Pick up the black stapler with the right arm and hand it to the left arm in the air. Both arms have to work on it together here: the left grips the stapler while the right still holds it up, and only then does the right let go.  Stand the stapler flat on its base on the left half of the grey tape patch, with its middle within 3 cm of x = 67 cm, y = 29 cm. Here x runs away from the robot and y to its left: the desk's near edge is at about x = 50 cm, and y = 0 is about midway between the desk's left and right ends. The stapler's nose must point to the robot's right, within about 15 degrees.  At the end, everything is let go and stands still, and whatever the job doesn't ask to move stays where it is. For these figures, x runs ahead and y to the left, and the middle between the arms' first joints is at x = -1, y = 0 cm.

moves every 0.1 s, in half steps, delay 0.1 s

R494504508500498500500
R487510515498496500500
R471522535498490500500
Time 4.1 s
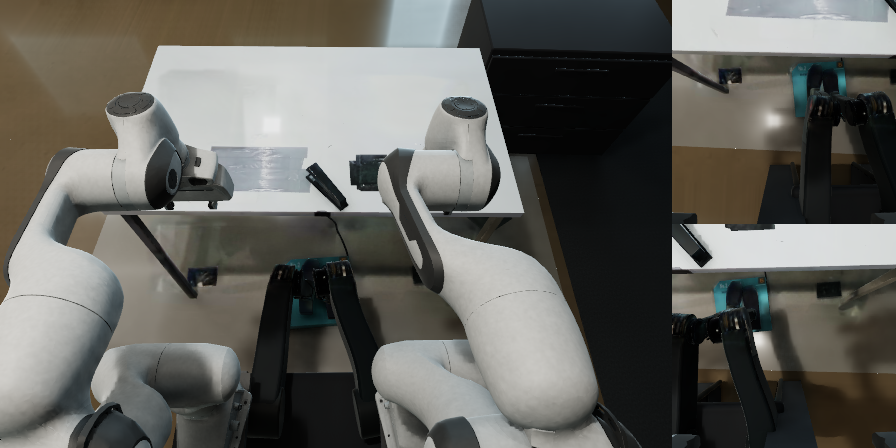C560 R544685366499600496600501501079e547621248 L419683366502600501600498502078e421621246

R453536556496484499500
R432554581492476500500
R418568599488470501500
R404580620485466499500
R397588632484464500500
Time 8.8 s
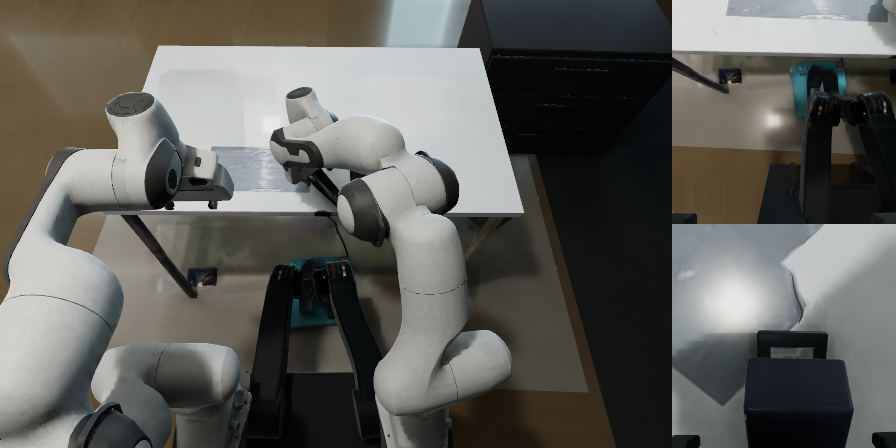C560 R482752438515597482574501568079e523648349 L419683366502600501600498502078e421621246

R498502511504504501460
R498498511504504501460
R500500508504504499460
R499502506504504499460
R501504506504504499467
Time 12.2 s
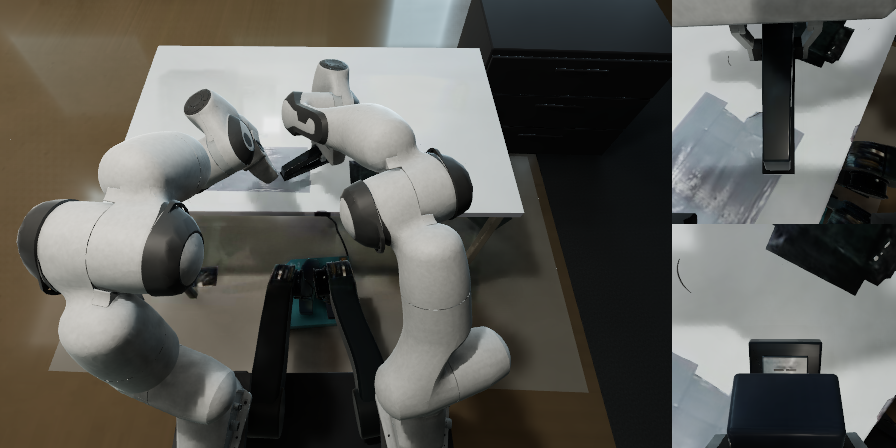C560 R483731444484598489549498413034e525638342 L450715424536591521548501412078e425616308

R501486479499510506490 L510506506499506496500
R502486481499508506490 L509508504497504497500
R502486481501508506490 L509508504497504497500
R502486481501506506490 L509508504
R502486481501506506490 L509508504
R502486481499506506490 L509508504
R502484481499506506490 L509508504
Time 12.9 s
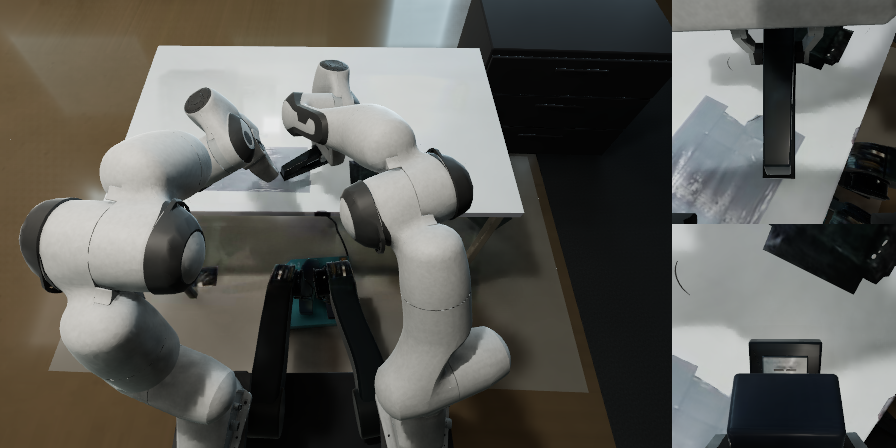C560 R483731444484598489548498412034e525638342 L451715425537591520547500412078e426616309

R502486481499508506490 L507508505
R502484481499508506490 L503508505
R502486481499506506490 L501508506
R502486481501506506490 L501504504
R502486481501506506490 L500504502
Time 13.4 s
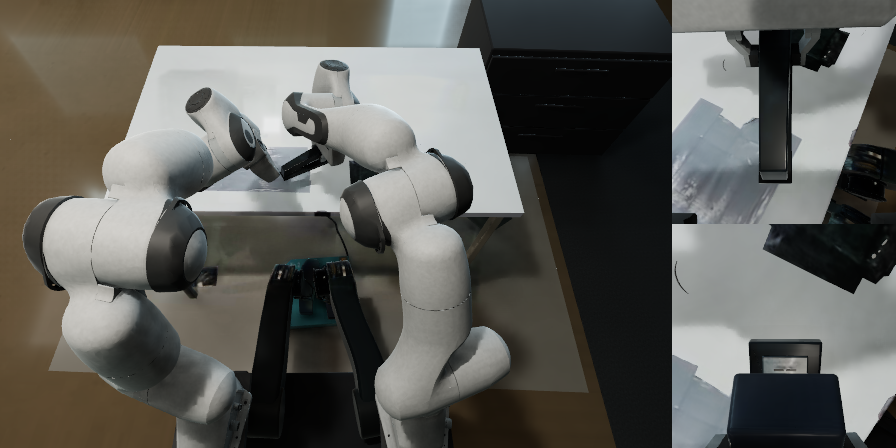C560 R483731444484598489548498412034e525638341 L452716425538591519546499411078e426617310

R502486481501506506490 L500502502
R504484481499506506490
R504484481499506506490 L503508503
R504488483499506504490 L508514506
R504492483499504504490 L515528513
R502496483 L523542519
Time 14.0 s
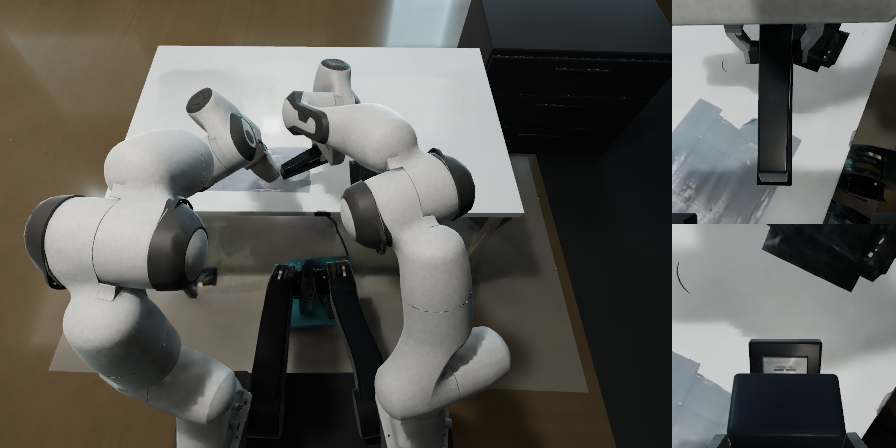C560 R483730443483598490547499412034e525637341 L452717425538590519546499411078e427618312

R503498485 L531556528500500498500
R503496485 L537566535
R501496485 L539570538
R501496485 L542572540502498500500
R501496485 L539566538
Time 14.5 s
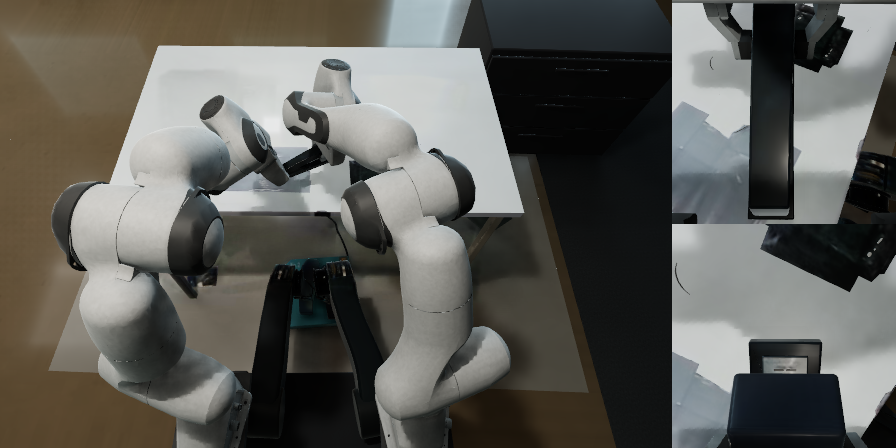C560 R483730443483598490547499412034e525637341 L458726428540590517546496411078e430621319

R501496485 L535560535
R501496485 L526546531
R503496487 L518534525
R504496491 L510518518
R503496495 L505506513506498501500
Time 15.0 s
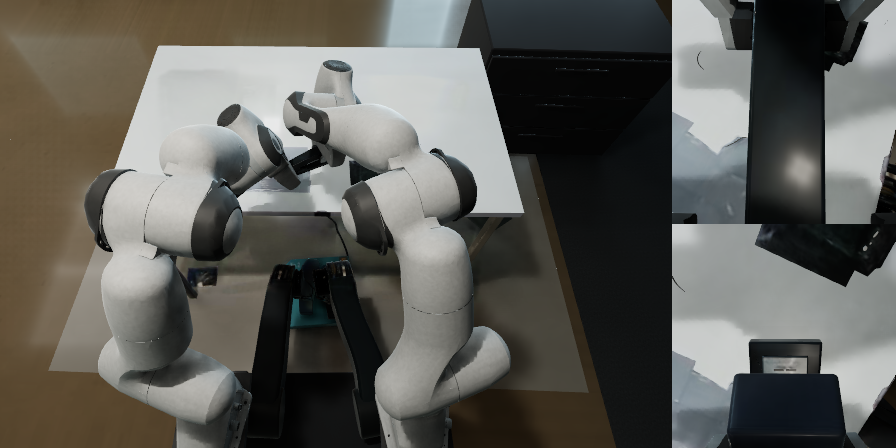C560 R483730442481598489546499411034e525636340 L464736433541590516546495411078e434626327

L500500510506498501460
L499498506504498501460
L499500504504498501460
L497500505504496501460
R499504494 L495500507504496501466
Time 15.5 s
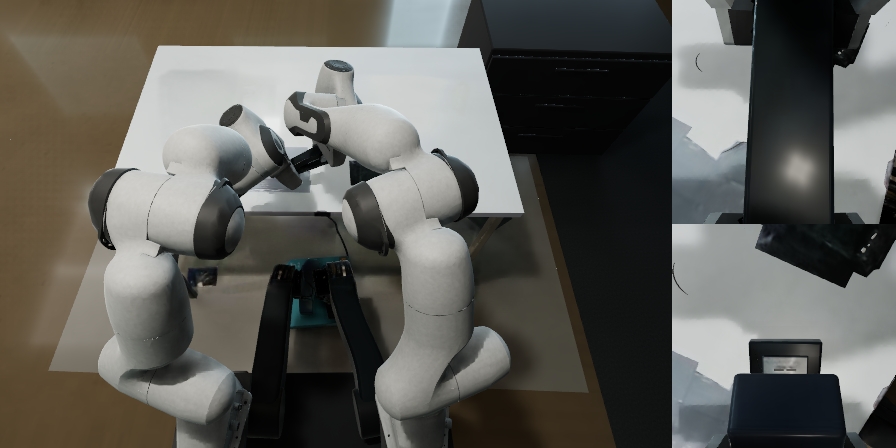C560 R483729442481598491545500411034e525635339 L465736433541590516545495411034e435627328

R499504494 L495500507504496501466
R499504494 L495500507504496501466
R499504494 L493496506
R499504494 L491490504
R499504494 L491490504
R499504496 L491492504
R499504496498498500524 L491492504
R499502496498498500524 L491490504
R499502496498498500523 L491490504
R500500502500500500505 L493492504
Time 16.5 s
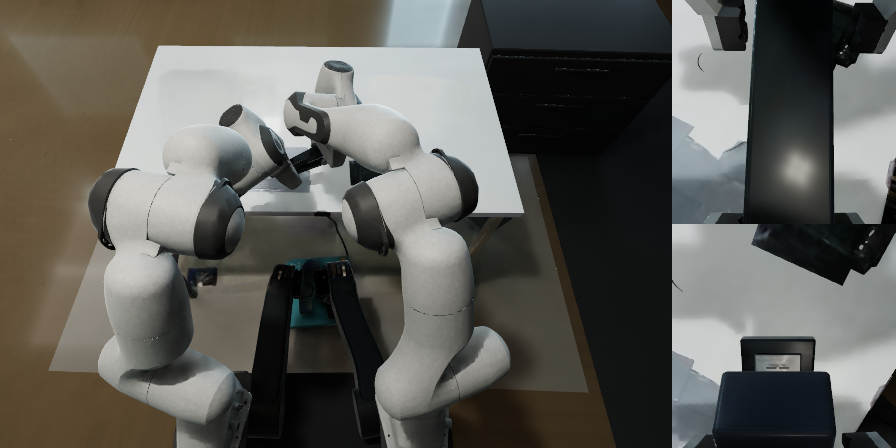C560 R483730441481598489546499411058e525635339 L464736434541590517546496411034e435627328

R503498505 L494492501
R506498507 L496492501
R506498509 L496492501
R506496509 L496492501
R506496509 L496492501
R506488509504500499522 L496492501
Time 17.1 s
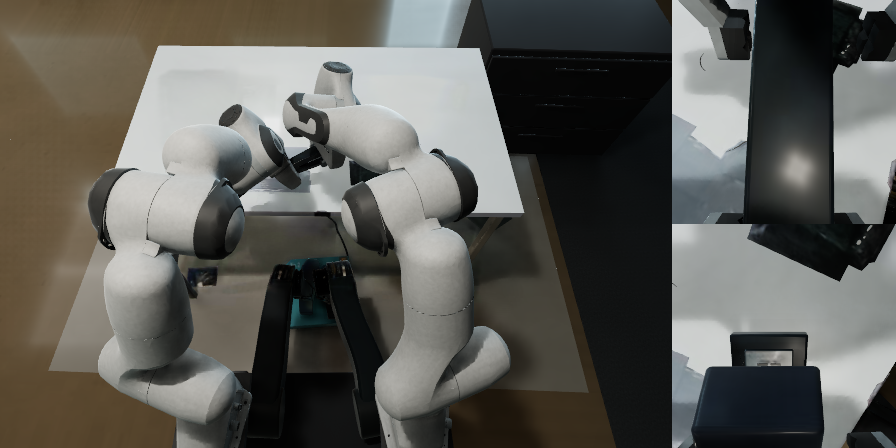C560 R483730440481598489546498411056e525635339 L464736434541590517546496411034e434627328

R509478510504500499522 L496492499
R513458511504500499512 L486494501502500500490
R516442515 L476494503500504500490
R525428513 L449494510500510500490
R531422511 L424494517500516500490
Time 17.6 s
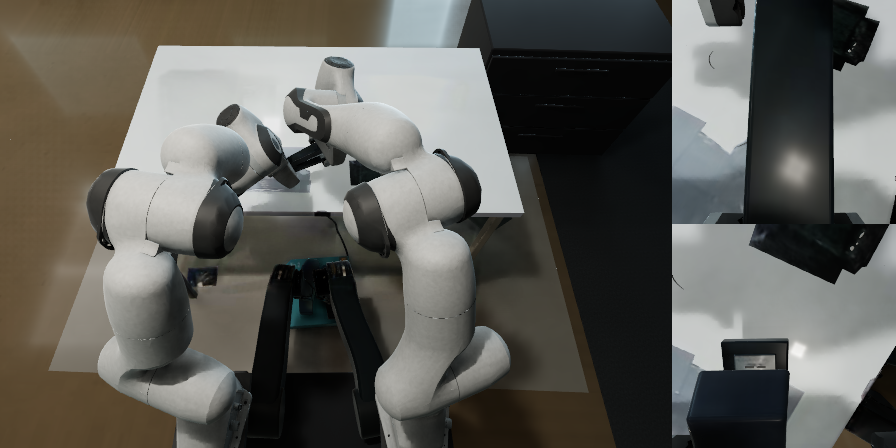C560 R484725440481597489546499411078e526634337 L461736435540590519546498411034e433627328

R546426506 L393498526500524500490
R559432497 L369502536498528500490
R571448488 L350514542498532502490
R579460478 L343526548497536505490
R583468469 L341540550497536505490
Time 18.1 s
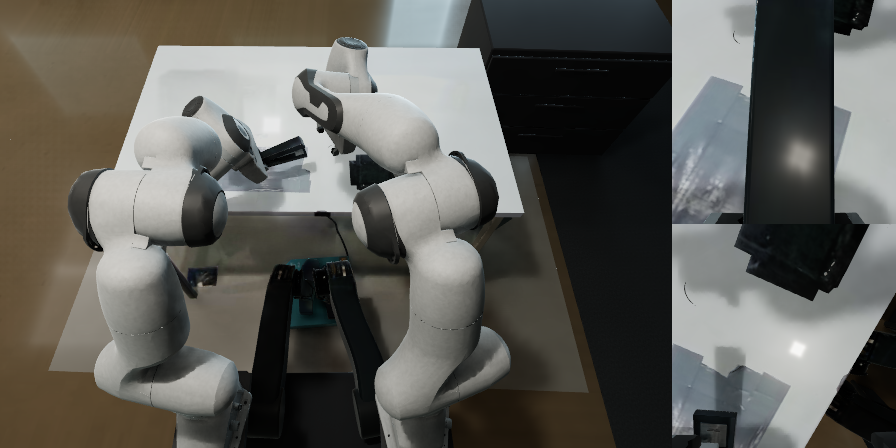C560 R492711438480597489545499411078e530628331 L436736440543589514533500405034e425630333

R584470463 L342548554497538505490
R580472463 L348556555497536505490
R574472467 L354558554495536505490
R560478474 L371558548495532505490e423584567
R547482483 L387558544495530505490e419584557
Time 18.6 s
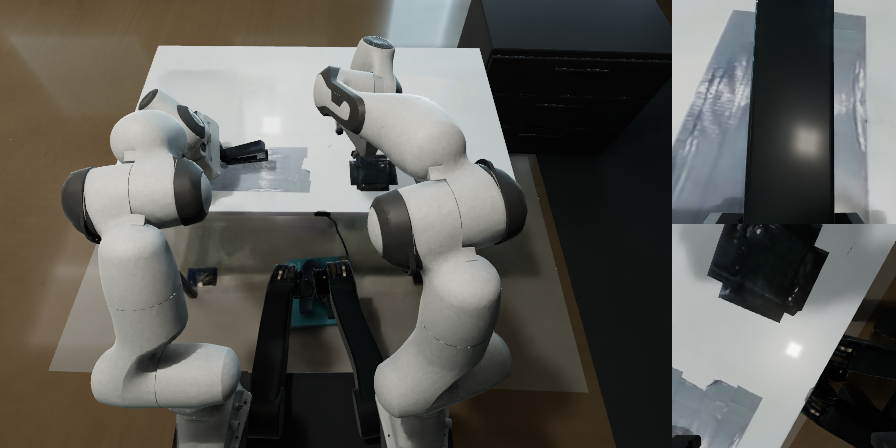C560 R505707431479597489545500411078e535622324 L407744448543590507514501401034e414640343

R531490493503498495500 L418552535497524503490
R521496501503498493500 L441548528496520501490
R516498507503498493500 L469542517496514501490
R515500511503498493500 L490536510496512501490
R515498511505498493500 L501526504496510501490e462524506
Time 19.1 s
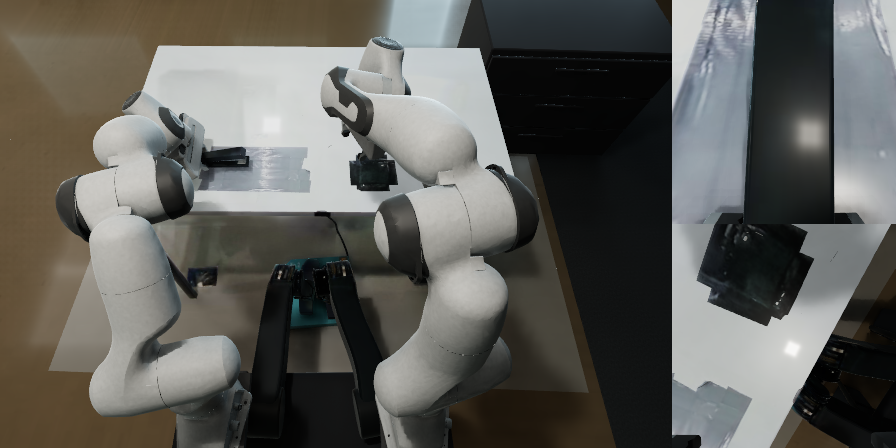C560 R507706429478597488545499411078e537620321 L395754453543590503506501400034e403650349

R515498513505498493500 L500518502497508503490e463518500
R515498513505498493500 L496508501
R515498513505498493500 L492504502
R515498513505498493500 L492502502495500503522
R515498513505498493500 L496504501495500505522
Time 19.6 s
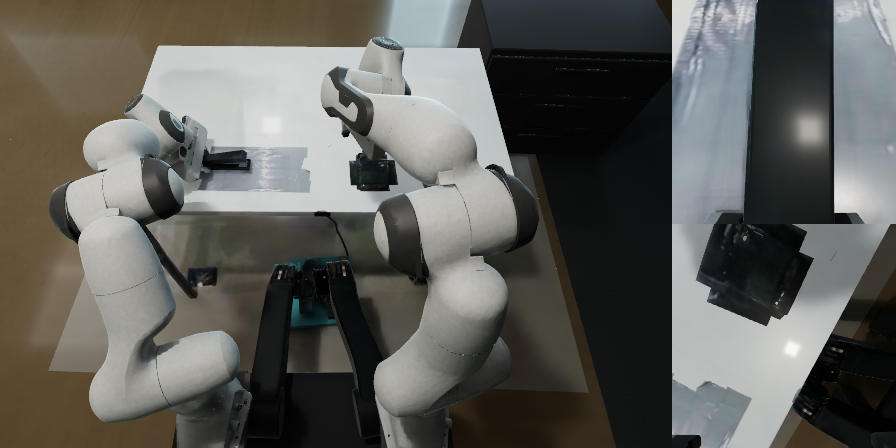C560 R507706429479597488545499411078e537620321 L395755453544590502502501400034e399652350

R513498511503500495500 L498504502495500505522
R507496513 L498506500495500505500
R502496510 L498508498495500505500
R498496511 L495508497493500506500
R496496509 L495508497493500506500
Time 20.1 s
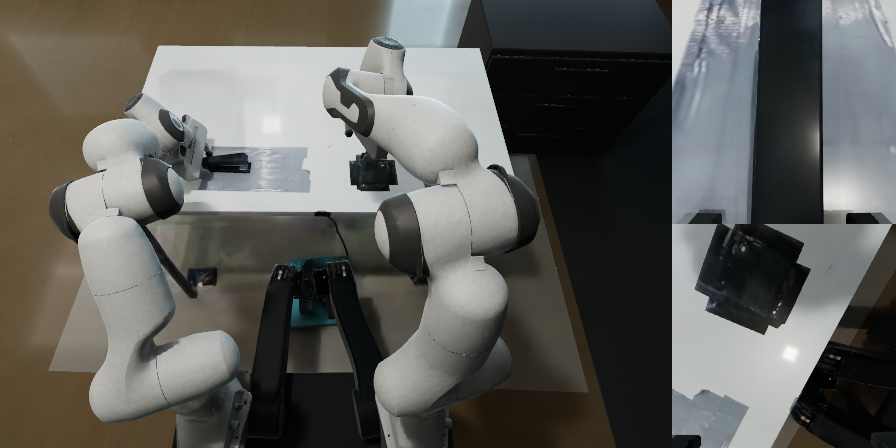C560 R509706429481598489545499411078e537620321 L396755453545590503502502400056e399652350

R496496509 L495508497493500506500
R496496509 L495508497495500505500
R498496509 L489496498493500506522
R498496509 L485482499495500503522
R498496509 L475454498495500503512
R498496509 L464430494e468480475
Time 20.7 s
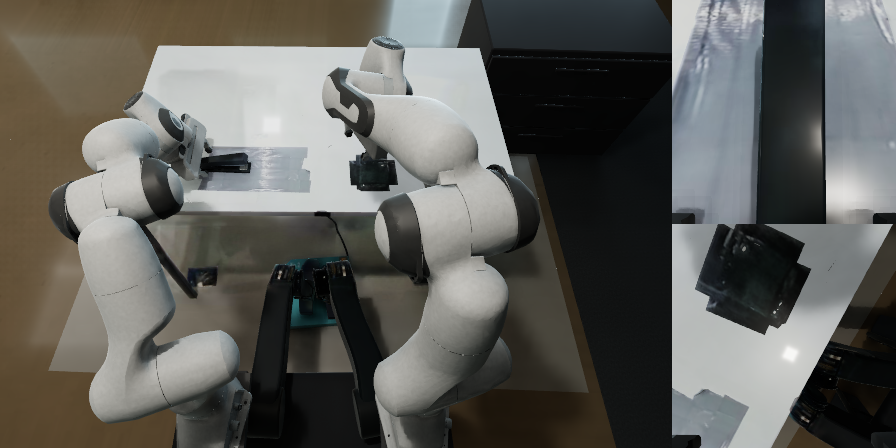C560 R509706429481598489546499411078e537620321 L394753454543590503502502400079e398651349

R498496509 L457412489494500501500e461472466
R498498509 L454400488
R497500507 L462414484
R499502504 L472432484494500501500
R499502504 L491462486492502502500e486488485
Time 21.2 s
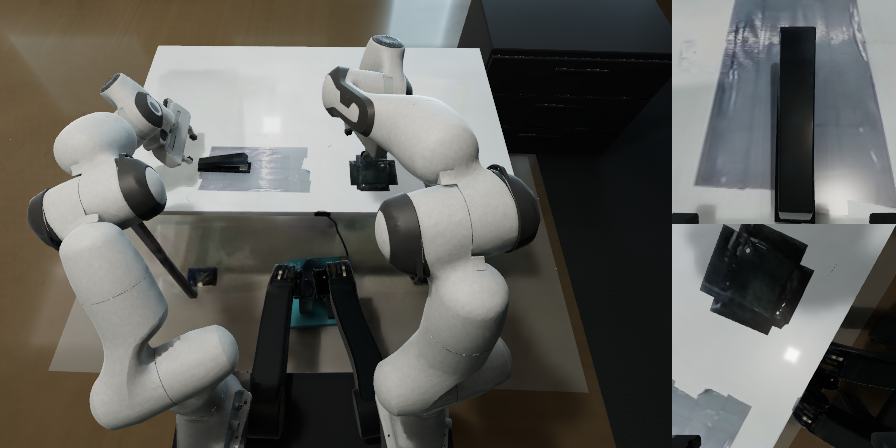C560 R509705430481598490546500411078e537620321 L385737454544590504503503400076e393648345

R499502504 L501484487492502502500e488496491
R499502504 L506498488492502502500
R499504504 L504504489492500502500
R499504504 L502506489492500502500
R498504502 L504508489492500502500
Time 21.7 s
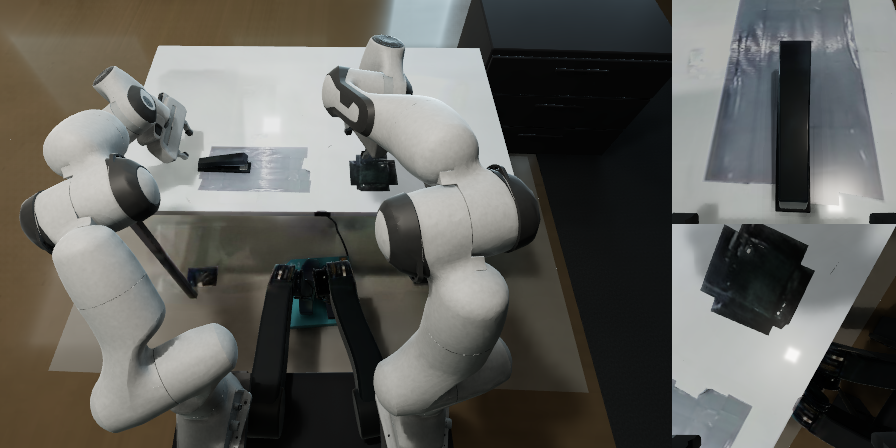C560 R509705430481598490546500411078e537620321 L385734454543590503503502400076e392646343

R498504502 L504506489492502502500
R498504502 L502508489492502502500
R498504502 L502508489492502502500
R499504504 L502506489494502501500
R499504504 L502506489494502501500
R499504504 L502506489494502501500
R499504504 L502506489494502501500
R499504504 L502506489494502501500
R499504504 L502506491494500501500
R499504504 L501506494
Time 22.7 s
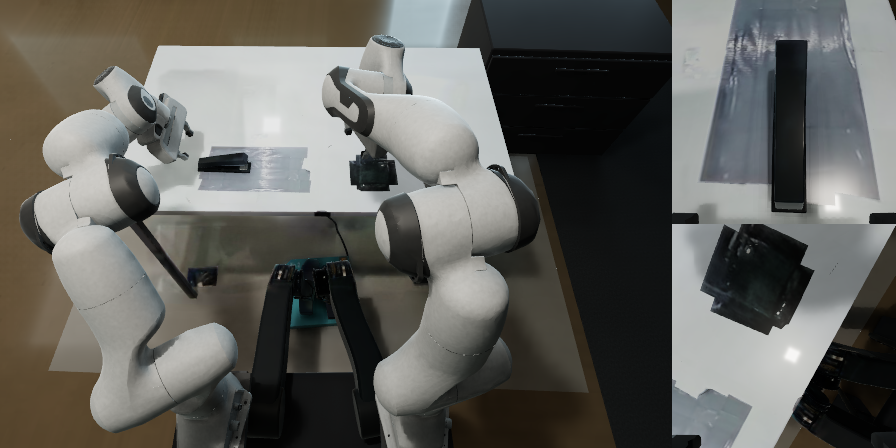C560 R509705430481598490546500411078e537620321 L385735453543590502502501400077e392646343

R499504504 L501504496
R498504502 L502504498
R500502502
hold
hold
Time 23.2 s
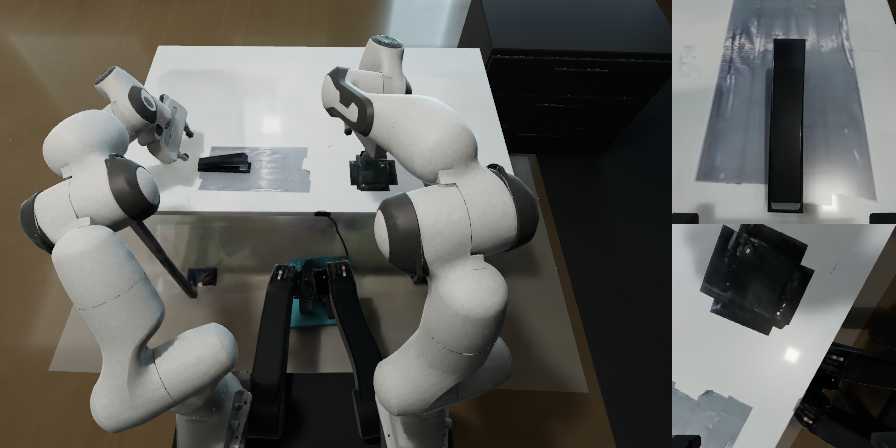C560 R509705430481598490545499411078e537621321 L386735453543590501502500400077e392647343

hold
hold
hold
hold
hold
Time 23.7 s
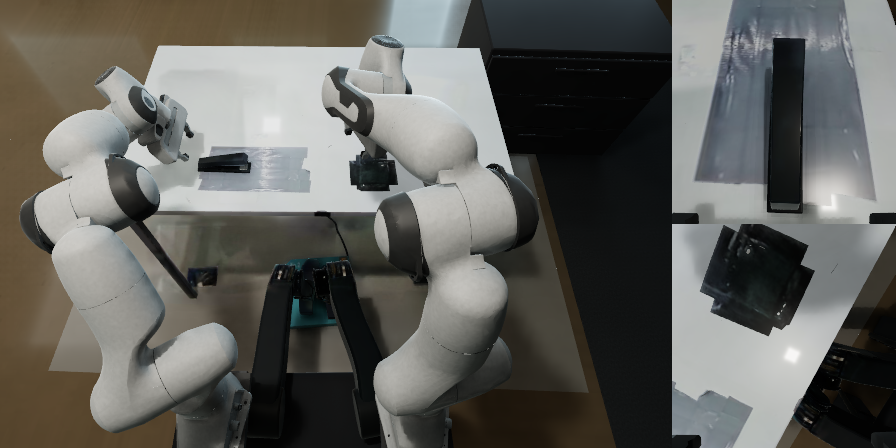C560 R509705430481598490545499411078e537621321 L386735453543590501502500400077e392647343

done
